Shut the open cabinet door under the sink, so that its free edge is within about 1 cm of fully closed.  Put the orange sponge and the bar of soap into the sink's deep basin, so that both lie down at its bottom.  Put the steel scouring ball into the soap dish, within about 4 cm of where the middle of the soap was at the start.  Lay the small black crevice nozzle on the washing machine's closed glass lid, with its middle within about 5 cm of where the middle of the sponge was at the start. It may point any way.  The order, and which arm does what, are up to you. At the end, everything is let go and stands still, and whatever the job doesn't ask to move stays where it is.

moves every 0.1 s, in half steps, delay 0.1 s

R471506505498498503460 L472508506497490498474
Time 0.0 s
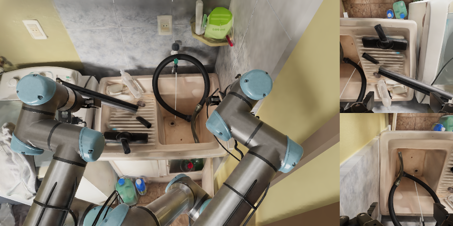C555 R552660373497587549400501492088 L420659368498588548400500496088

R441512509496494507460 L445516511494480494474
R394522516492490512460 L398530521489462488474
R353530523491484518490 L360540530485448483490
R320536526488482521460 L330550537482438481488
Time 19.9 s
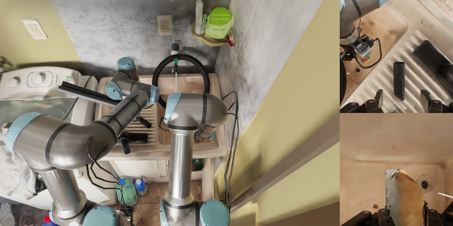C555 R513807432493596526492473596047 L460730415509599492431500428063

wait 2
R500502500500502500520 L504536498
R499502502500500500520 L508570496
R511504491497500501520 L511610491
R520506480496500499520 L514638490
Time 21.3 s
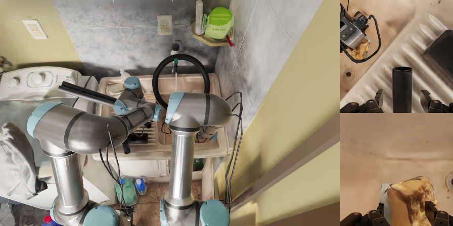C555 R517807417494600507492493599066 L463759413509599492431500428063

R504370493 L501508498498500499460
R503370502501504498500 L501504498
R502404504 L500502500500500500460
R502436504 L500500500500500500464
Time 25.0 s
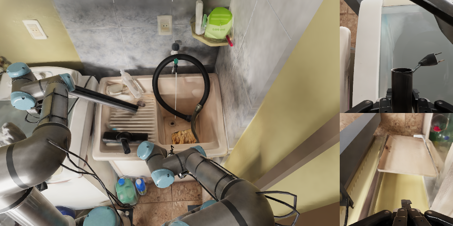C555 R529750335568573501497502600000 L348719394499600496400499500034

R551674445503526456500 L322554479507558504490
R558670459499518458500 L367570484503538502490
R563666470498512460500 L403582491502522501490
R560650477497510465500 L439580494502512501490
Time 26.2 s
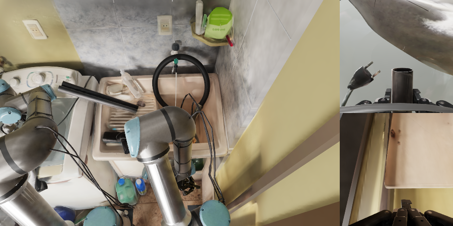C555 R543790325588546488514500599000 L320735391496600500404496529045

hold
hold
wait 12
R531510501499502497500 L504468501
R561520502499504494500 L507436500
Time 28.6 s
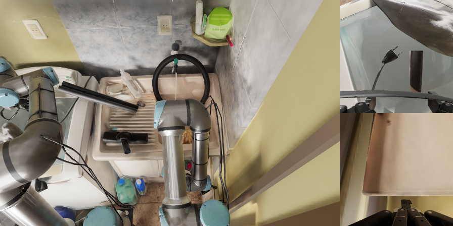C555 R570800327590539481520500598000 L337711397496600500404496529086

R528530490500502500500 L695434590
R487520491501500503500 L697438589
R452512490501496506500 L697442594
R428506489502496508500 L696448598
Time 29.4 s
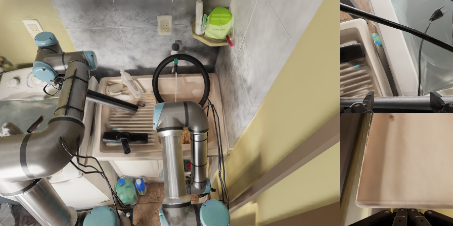C555 R567804325589542482520500598000 L379698418496600500404496528088

R374500517502476518500 L581516577499408490500
R374500535503472521500 L565522569500394488500
R378502554503462521500 L553528566502386487500
R382502566502454523500 L545532566502384487500
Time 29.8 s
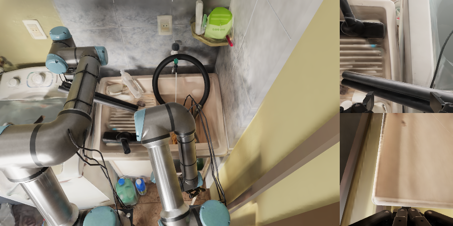C555 R550804326587549491511500599000 L392700430500600499400500493088

R386502578500450522500 L541536568502382487500
R389502585500446519500 L538538570500382486500
R391502589498448518500 L534542572500380486500
R394502593499448516500 L531546573500380486500
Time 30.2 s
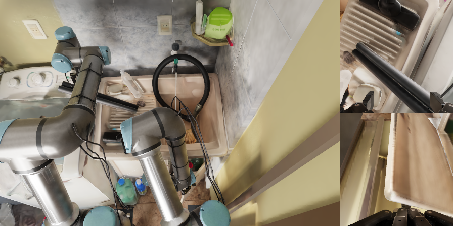C555 R537805334582557507491500600000 L397704437505600501416505447088

R397502595500448512500 L528548574500380486500
R399502599500448507500 L528550574500380486500
R406500603501448503500 L527550575500380486500
R412502608500446500500 L527550575502380487500
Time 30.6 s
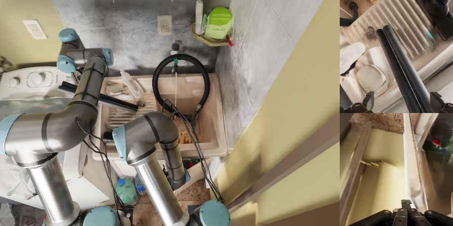C555 R526805344576561522472500596000 L400709445509599504447509416088

R421502613502442497500 L527550575502382487500
R429502619503440495500 L527550575502384487500
R444502607504446493500 L524544566500398488500
R456502593504452493500 L522538558500410488500
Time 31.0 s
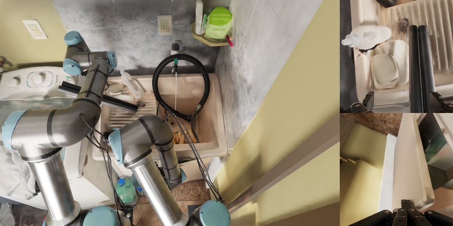C555 R514806359568561541448500586000 L403716455511599510500510401088

R469502576504462493500 L517526540500438493500
R479504565504468493500 L511516527501460496500
R488504544503478495500 L506508516501478498500
R495502530502486497500 L503504509501490498500
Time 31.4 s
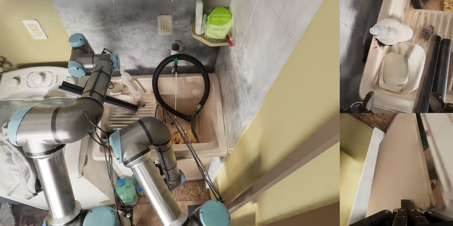C555 R510806369561559554434500575000 L405720460511598514529510405088

R498502518501492498500 L503502507
R499500509 L502502504
R501500506
R499500504
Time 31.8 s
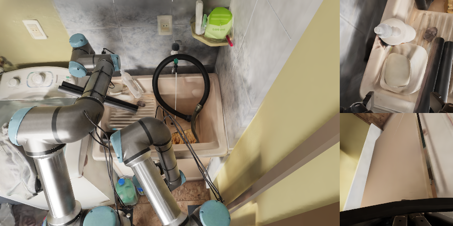C555 R509806371559558557430501572000 L406720460511598514532510406088

R499500504
R501500506
R501500506
R499500504
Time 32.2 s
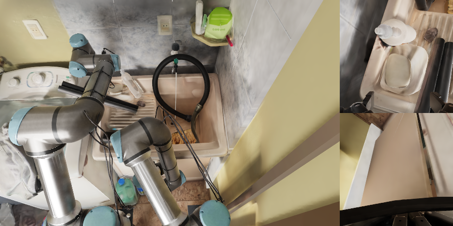C555 R509806371559558557430501572000 L406720461511598514533510406088

R499500504
R499500504
R499500504
R499500504
R522504481503510499500 L502530504501502496500
R546510456504518498500 L506562509503504492500
R577512424506530494500 L509598515504506486500
R600514396505538492500 L511628519505506482500
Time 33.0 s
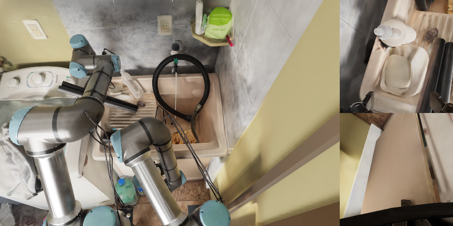C555 R511807369560557556432500574000 L406723461513598515532510406088

R619502382505548492500 L512624518505506484500
R630490375504554493500 L513614516504506486500
R639466376502562497500 L513598513503504492500
R646444380500566500500 L512586510502502494500
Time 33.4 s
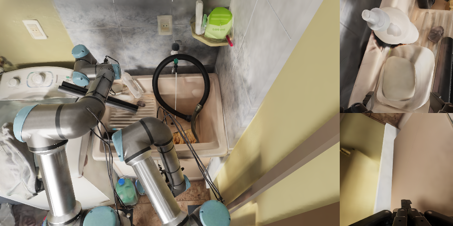C555 R524807356571554544447500585000 L408737464520597517530510405088

R647424386501570503500 L511576509
R645412389499572504500 L512572510
R630390404498566511500 L510554507
R616374418497558515500 L507538504
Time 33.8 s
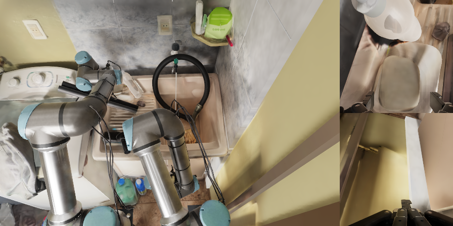C555 R542799343580555523473500596000 L409746465522596517529510405088

R588354443496540524500 L504522501500500500460
R563340462496524531500 L503514499500500500460
R540332483495510537500 L501508498500500500460
R527326496497502541500 L501506498
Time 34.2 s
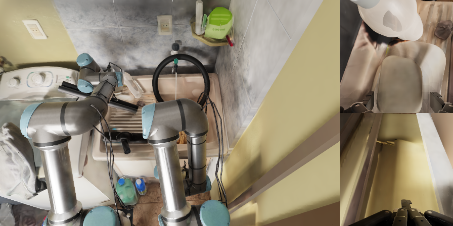C555 R553783336578562506492500600000 L410749466522596517529511405082

R517324507497498541500 L501506498497500501460
R514324512499496542500 L501504498497500501460
R512318518497494541500 L501504498497500501460
R511308524497490541500 L501504498497500501460
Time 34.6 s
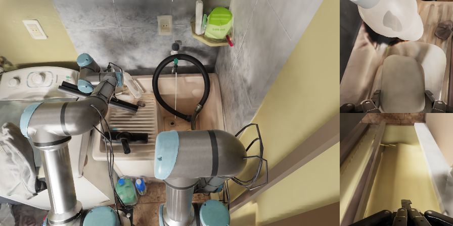C555 R556765336568573505492500600000 L410749466522596518529511405070

R513292535494484542500 L499504497
R514278540492478541500 L499504497
R515272546492474538500 L499504497
R515270550492472538500 L499504497
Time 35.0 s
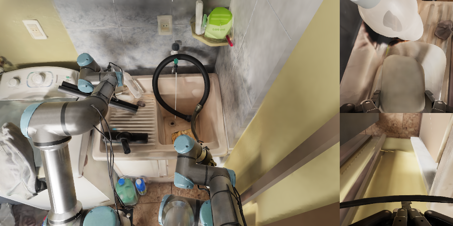C555 R557739341552585506486501599000 L410749466522596517529510405070

R514270555493470536500 L499504497
R515270558492470538500 L499504497
R516272559493470536500 L501504498
R515274560493472536500 L501504498
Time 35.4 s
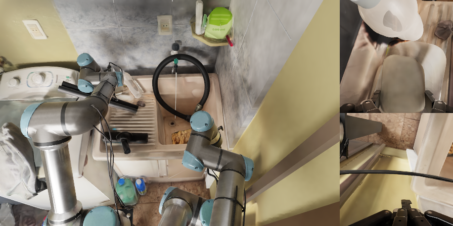C555 R559716347539592508476502597000 L410749466522596517529510405070

R515302553494474532500 L499504497
R512328547494478527500 L499504497
R510380533497484519500 L499504497
R507424522497490512500 L499504497
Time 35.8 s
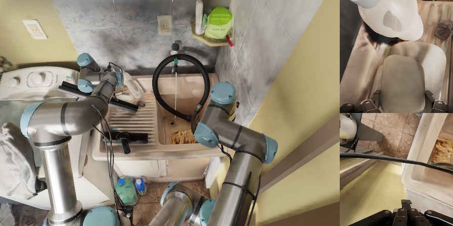C555 R561688355524597508464501593000 L410749466522596517529510405070

R504458512498496506500 L501504498
R503478507 L501504498
R502490504 L499504497
R502494501 L499504497
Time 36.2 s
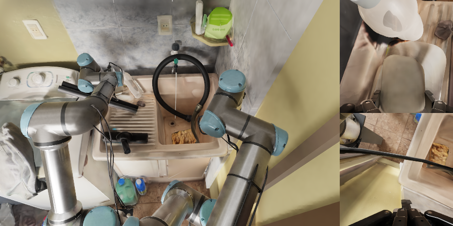C555 R561681357520598508461500592000 L410749466522596517529510405070

L499504497
L499504497
L499504497
L501504498
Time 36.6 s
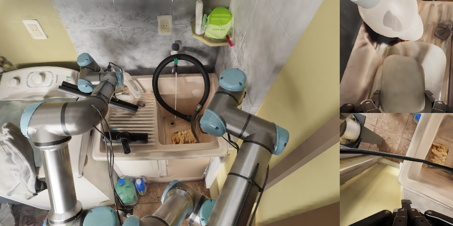C555 R561681357519598508461500592000 L410749466522596517529510405070

L501504498
L501504498
L499504497
L490478493
L479452488
L477422477
L475394472
L519386450501500510490
L559390429500500519490
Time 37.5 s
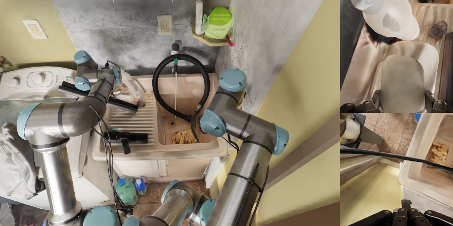C555 R561681357520598508461500592000 L408743463521596516529509405070

L606402407497500529490
L641414394496500536490
L670434394496488536490
L689450399495478533490
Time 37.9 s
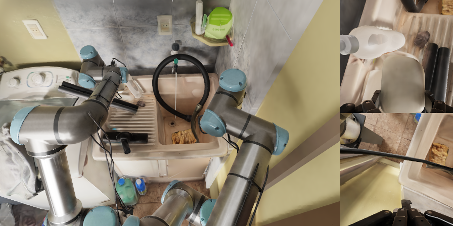C555 R561681357520598508461500592000 L419731454512598514528511405070

L702478415495456526490
L711500430495438518490
L715520445495424511490
L719534458496416507490
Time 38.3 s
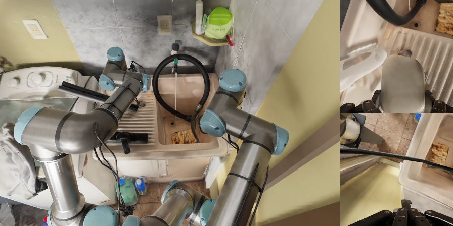C555 R561681357520598508461500592000 L443728443498599512541512410070

L721542463497412505490
L723550467497410505490
L723554470497408505490
L724558473497408505490
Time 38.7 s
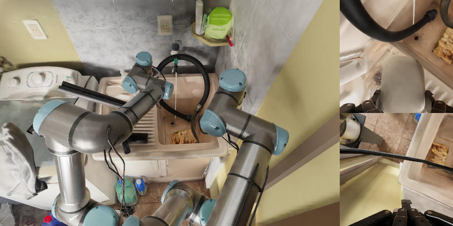C555 R561681357520598508461500592000 L469733439492599508570512429070

L714578473497404505490
L705598477496400507490
L671634483497422505490
L641664490498446503490
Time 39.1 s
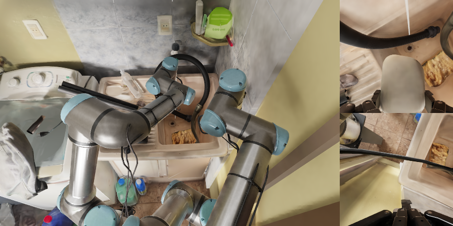C555 R561681357520598508461500592000 L495742436487599502591512462070

L598692497499468502490
L562710505500484500490
L532720509500492500490
L514728512
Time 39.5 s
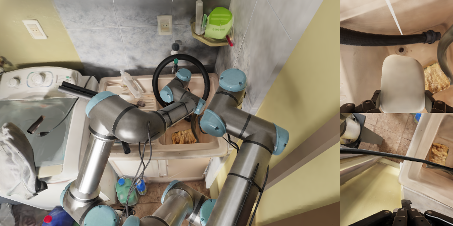C555 R561681357520598508461500592000 L508764435486599499597513478070

L502728511
L500728512
L496698514
L495670518
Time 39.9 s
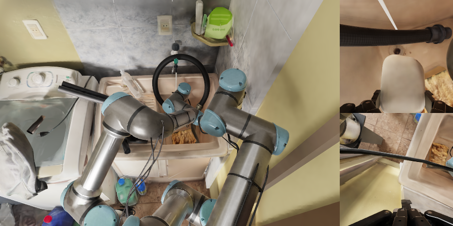C555 R561681357520598508461500592000 L510791436486599499597514479070

L495636526
L496610528
L497594534
L497582537
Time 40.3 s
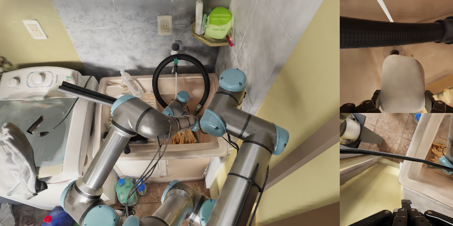C555 R561681357520598508461500592000 L509810438486599499597514479070

L498576539
L498574539
L498554532
L499536523
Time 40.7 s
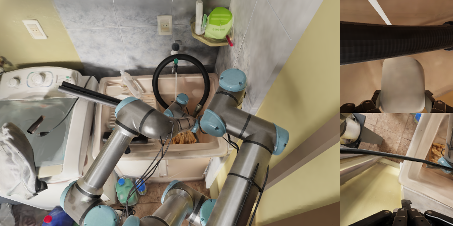C555 R561681357520598508461500592000 L509819442486599498597513479070

L499518516501500498519
L499508509501500498519
L498502506501500498519
L499500504500500500519
